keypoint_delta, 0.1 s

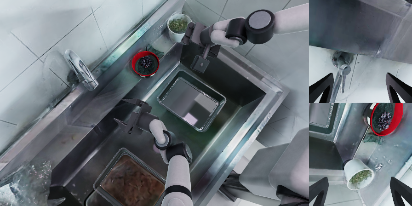R 132 641 414, -35 89 28, -89 -41 21, 78. L -113 701 199, -84 31 44, -37 25 -89, 68. Camera 1086, 0 95 31, 100 0 0

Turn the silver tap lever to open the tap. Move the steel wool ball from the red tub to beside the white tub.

R472515500509496511510510491 L486502501495475518505486506
